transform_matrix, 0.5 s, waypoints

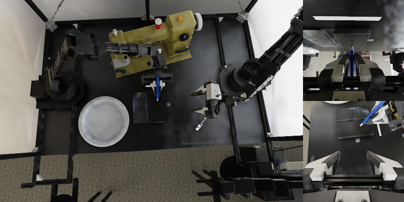R -128 -178 135, 7 75 -66, 100 -9 -1, 64. L -57 -25 56, -77 1 -64, 0 -100 -2, 10. Camera -294 10 895, 23 0 -97, -5 -100 -1
right matrix: 0.066 0.996 0.066 -0.128 0.658 -0.094 0.747 -0.178 0.750 -0.006 -0.661 0.135; gripper: 0.064
left matrix: 0.635 0.000 -0.772 -0.057 0.012 -1.000 0.010 -0.025 -0.772 -0.015 -0.635 0.056; gripper: 0.010

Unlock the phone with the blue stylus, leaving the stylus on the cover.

right matrix: 0.064 0.996 0.066 -0.129 0.659 -0.092 0.746 -0.177 0.749 -0.004 -0.663 0.134
left matrix: 0.876 0.003 -0.483 -0.061 0.006 -1.000 0.005 0.018 -0.483 -0.007 -0.876 0.088; gripper: 0.000
